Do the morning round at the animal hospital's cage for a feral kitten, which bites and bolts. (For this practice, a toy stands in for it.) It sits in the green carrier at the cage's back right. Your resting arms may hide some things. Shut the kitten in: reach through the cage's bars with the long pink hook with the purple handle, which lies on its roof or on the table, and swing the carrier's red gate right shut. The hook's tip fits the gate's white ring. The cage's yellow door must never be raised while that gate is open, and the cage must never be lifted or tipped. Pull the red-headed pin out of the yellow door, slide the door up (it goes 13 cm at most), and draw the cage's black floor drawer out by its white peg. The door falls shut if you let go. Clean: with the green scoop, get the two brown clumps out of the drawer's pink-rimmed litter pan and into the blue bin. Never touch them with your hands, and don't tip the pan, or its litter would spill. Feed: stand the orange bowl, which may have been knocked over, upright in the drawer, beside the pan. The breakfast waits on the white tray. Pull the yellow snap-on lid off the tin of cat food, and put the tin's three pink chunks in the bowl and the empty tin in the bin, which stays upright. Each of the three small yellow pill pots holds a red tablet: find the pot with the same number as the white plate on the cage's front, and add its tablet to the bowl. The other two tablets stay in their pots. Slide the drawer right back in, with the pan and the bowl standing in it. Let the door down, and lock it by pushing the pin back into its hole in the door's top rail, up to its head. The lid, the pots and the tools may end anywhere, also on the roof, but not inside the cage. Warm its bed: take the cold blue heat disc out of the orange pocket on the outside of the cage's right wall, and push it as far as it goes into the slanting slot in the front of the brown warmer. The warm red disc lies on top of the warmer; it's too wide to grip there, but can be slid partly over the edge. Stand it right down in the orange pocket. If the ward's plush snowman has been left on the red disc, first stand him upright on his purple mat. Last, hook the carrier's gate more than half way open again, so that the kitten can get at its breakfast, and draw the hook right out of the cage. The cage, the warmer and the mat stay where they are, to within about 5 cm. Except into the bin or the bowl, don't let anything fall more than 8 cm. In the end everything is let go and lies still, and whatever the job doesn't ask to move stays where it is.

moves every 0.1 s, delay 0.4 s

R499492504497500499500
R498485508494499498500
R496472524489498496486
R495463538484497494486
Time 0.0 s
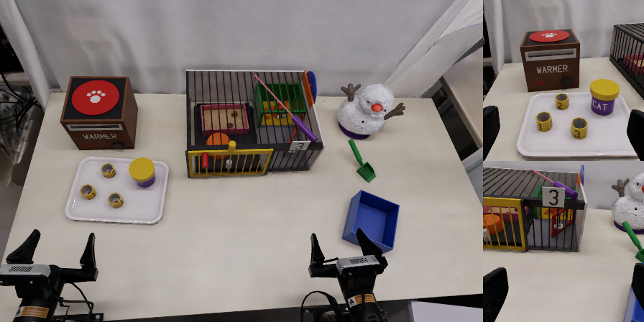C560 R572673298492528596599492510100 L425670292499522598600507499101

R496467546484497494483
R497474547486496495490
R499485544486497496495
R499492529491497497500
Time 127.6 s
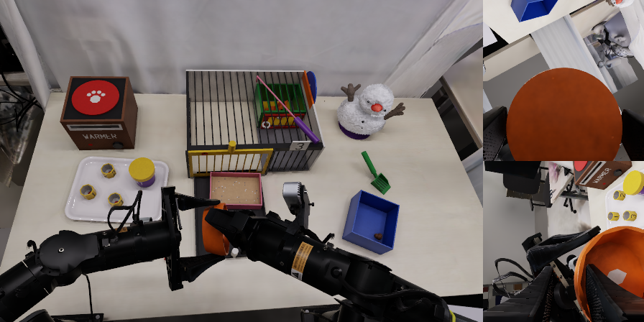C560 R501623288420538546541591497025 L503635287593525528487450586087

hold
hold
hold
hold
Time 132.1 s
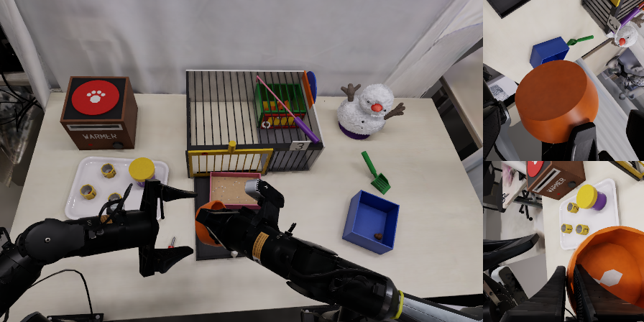C560 R497643296436559549567574497006 L490646294581549531505442581099

R509538515501501482495 L490523520503503516500
R512540515500500481495 L489524521504503517500
R513542515500500480495 L487525522504503518500
R513537513500500482495 L488522520503503516500
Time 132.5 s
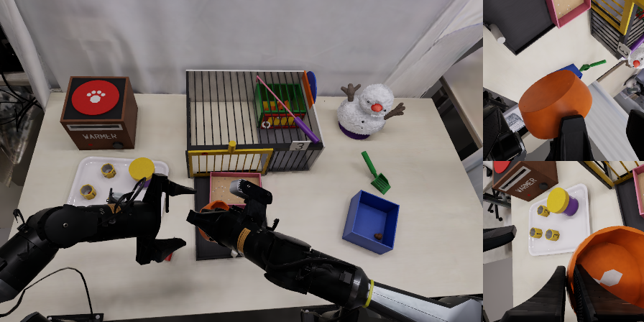C560 R497655301448569550579561498006 L487654299572563530518442580099

R516539512500500481495 L487522521503504516500
R518540513500500480495 L485523523503504517500
R517535512500500482495 L486520521503503515500
R520537511499499481495 L484521523503504517500
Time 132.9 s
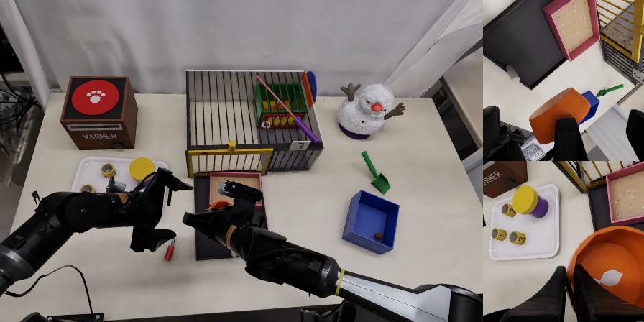C560 R498668305462577551589545499006 L482662305560575529532445577099

R523538511499499480495 L482522525503504518500
R522534510499499482495 L484519522503504516500
R524535509499499481495 L482520523503504517500
R526536510499499479495 L481520525503504518500
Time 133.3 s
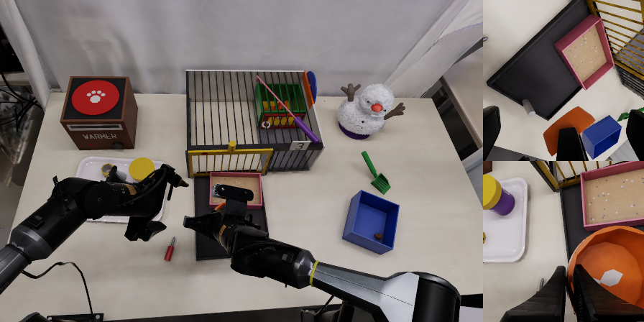C560 R501679308476583551596528500006 L478669311547584528544450574099

R524531508499499481495 L484517523502504515500
R527532508498499481495 L482517524503504516500
R529534507498498480495 L481518526503505518500
R527530506498499482495 L484515524503504516500
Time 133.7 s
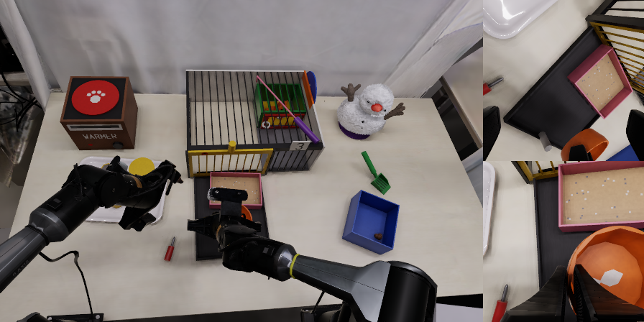C560 R506689311489586550599511503006 L472676317532591528556458571099

R522534504499500486495 L483516527503506518496
R517537503499500491495 L482517529504507520500
R513529502500501494495 L486513523503506515500
R509521502500501497495 L487512523503505514500
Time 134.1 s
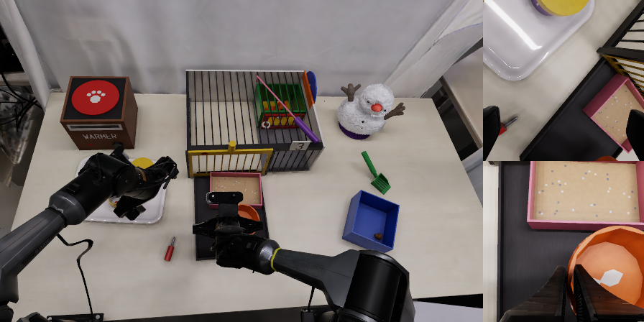C560 R511700313504587549599492506006 L465682324516595528566469568099

R507514502 L489510523503505514500
R506512501 L488510524503505515500
R507509501 L492507517503504510500
R507506500 L495506514502504509500
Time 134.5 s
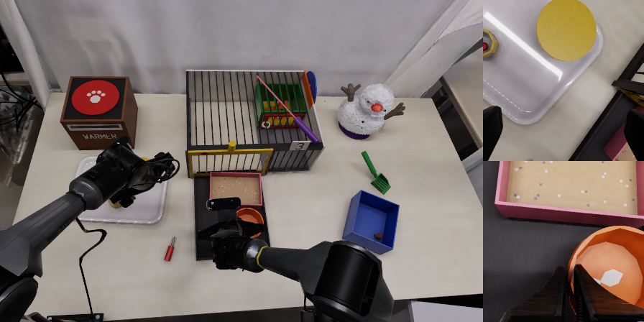C560 R515710314512586549598482508006 L459687331499595530575481563096

R507504500 L497505514502504507500
R508503500 L498505514502504507500
R508503500 L499505513502504507500
R508503500 L499504511502503506500
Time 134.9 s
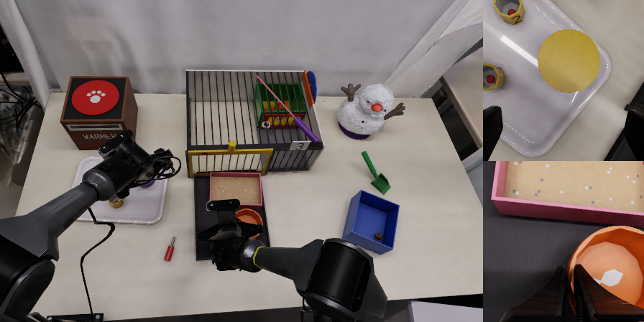C560 R514713314511586550598482508006 L454689337488594532579490560096

R507502500 L499504510502503505500
R504501501 L500504510502503505500
R503500501 L500504510502503505500
L502502508502502504500
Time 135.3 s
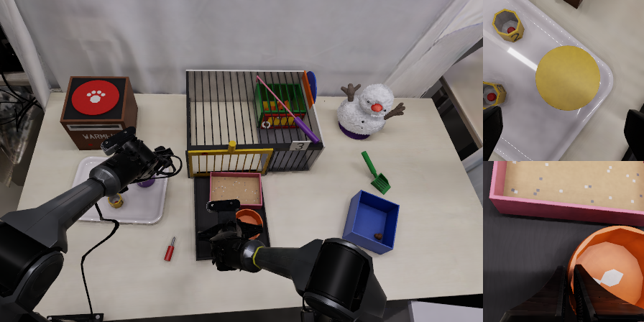C560 R515713314512586550598482508006 L453691341482592534582495558096

R501500500500501500521 L503501505501502502500
R501500500500501500521 L504500504
R501500500500501500515 L504501503
L504501502
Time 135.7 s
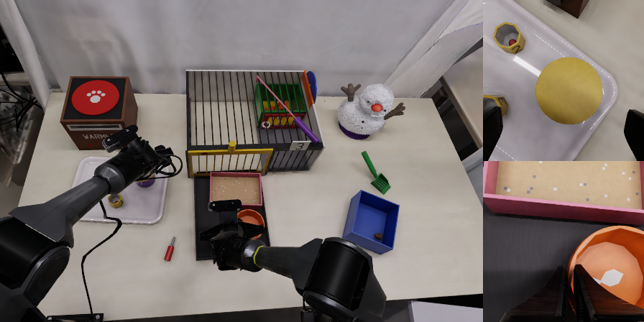C560 R516713314513586549598481507006 L451692343478591535583499556096

L504501502
L504501502
L503500502
hold
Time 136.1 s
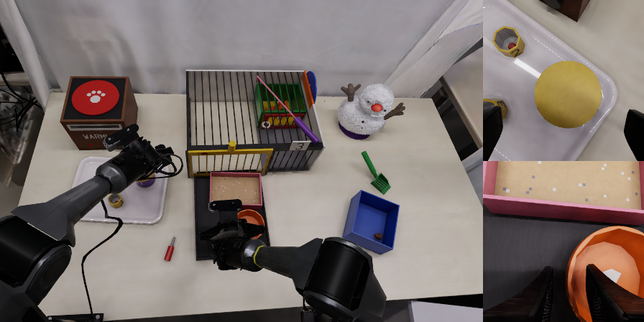C560 R516713314513586549598481507026 L451692344477591535583499556096

hold
hold
hold
R497490494 L496509504
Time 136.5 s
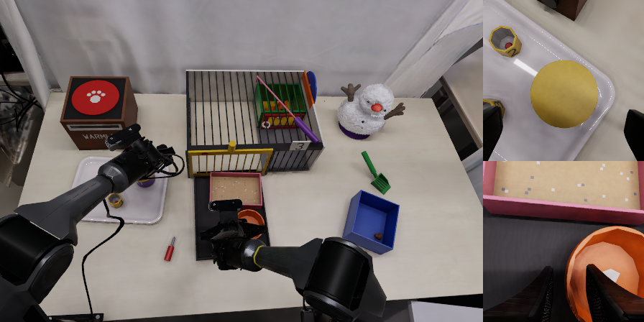C560 R516713314513586549598481507026 L452692344477591536583499555096

R495480488500499500500 L493518508
R493472483 L492525510
R490467481 L490528511
R491476487 L490524509
R492485493 L492520507
R493493498 L494514505
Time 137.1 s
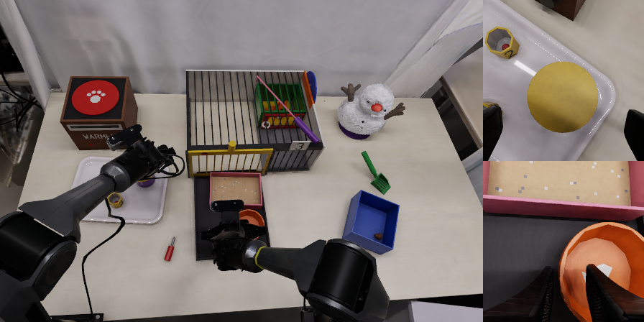C560 R517711312515586549598480504026 L452695346477590536584500554096

R493494499 L495511503
R492494499 L495508501
R492494499 L495506500
R494496500 L495505500
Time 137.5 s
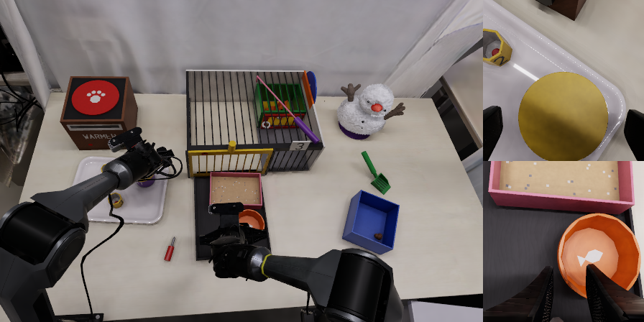C560 R517705309515586549598480505026 L450702348477590536584501553096

R496497500 L496503500
R498499500 L496503499500498500492
L496502499500498500492
L496502499500498499485
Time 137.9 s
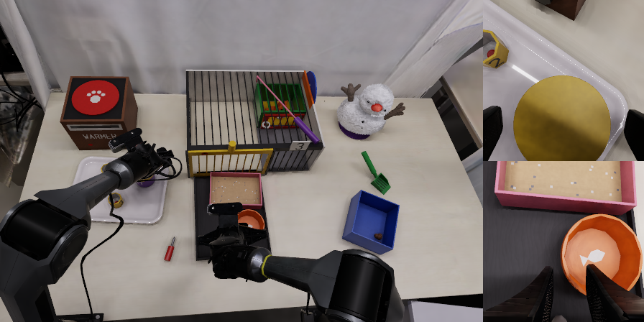C560 R516704308514586549598481506026 L449704349477590536585500553096

L497502499500498499485
L498502499500499500485
L499501499500499500485
L500500500500500500485
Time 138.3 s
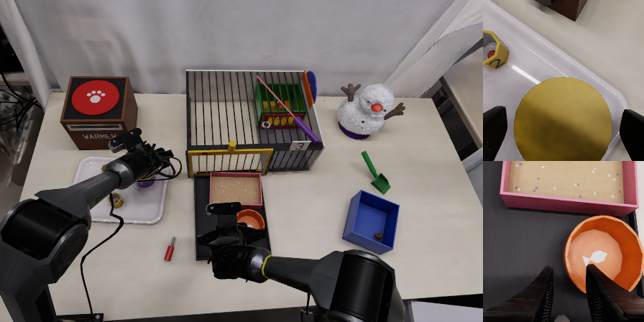C560 R515704308513586549598481506026 L449704349476590536584500554086

L500500499500500500485
L500500499500500500492
L500500499500500500492
L500491499500500500492
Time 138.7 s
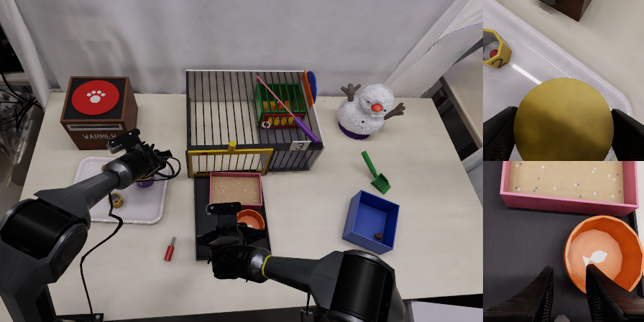C560 R515704308513586549598481506026 L448705349476590536583500555070

L500484499
L500479500
L501480501
L502480503
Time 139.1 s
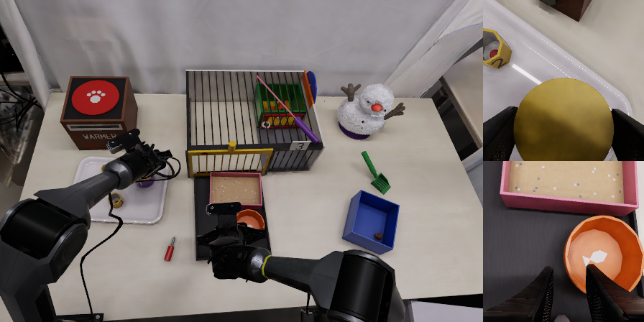C560 R515704308513586549598481506026 L448705349476590536583500555070

L502480503
L502480503
L502480504
L502481504
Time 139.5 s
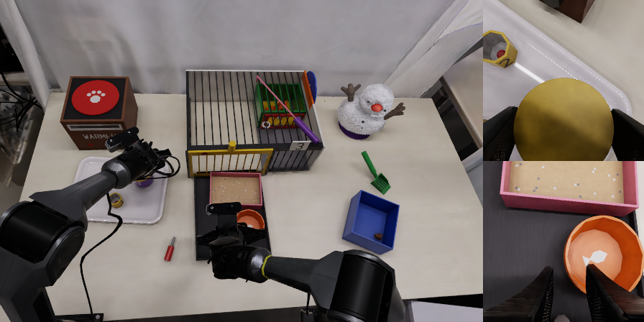C560 R515704308513586549598481506026 L448702348476591535583501555070

L502481503
L502482503
L502484503
L502487503
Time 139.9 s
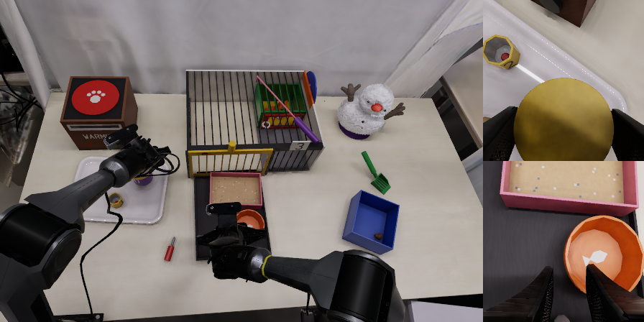C560 R515704308513586549598481506026 L448699348476591535583501555070

L502489503
L502490503
L502490503
L502490503
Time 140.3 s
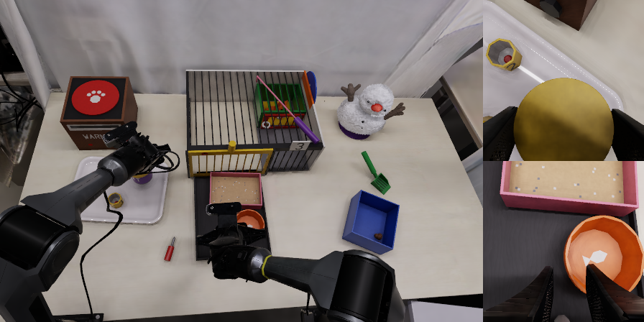C560 R515704308513586549598481506026 L448696348476591535583501555070

L501492503
L501495502
L500498501
hold
